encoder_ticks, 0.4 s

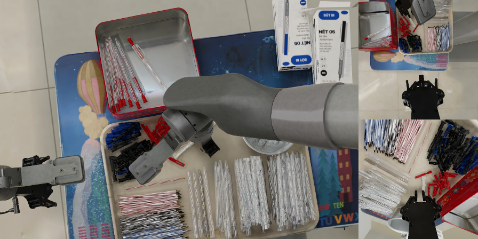R joints 54 1 -118 -56 8 28 48, 291 -5 20, -9 -6 -99, 82 57 -11, 16. L joints 4 59 35 -94 7 9 -51, 241 277 102, 2 -38 -93, -100 -7 1, 0. Camera 158 52 1198, 15 -2 -99, -11 -99 0
2664,2055,700,1408,2137,2365,2591,16,2099,2720,2443,980,2126,2149,1464,0

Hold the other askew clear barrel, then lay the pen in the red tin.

2656,2122,754,1348,2109,2334,2563,16,2099,2721,2441,979,2125,2149,1466,0
